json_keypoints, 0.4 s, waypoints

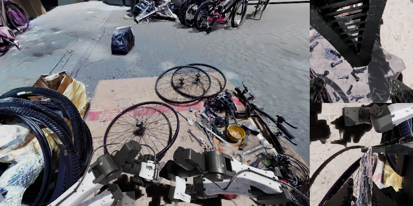R 42 -27 271, 10 70 -71, 3 71 70, 20. L 57 6 254, -8 -75 -65, -94 28 -21, 78. Camera -119 8 894, 69 -5 -72, -9 -100 -2
{"right": {"points": [30.1, -110.6, 355.5, 41.8, -40.9, 256.5, 43.0, -12.4, 284.8]}, "left": {"points": [66.3, 96.3, 332.6, 10.5, 19.4, 244.3, 102.7, -8.0, 264.6]}}

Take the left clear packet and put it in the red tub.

{"right": {"points": [31.2, -109.3, 354.9, 46.2, -31.8, 264.0, 46.8, -17.8, 278.2]}, "left": {"points": [67.0, 95.5, 331.7, 14.3, 18.4, 243.6, 100.2, -7.3, 262.3]}}
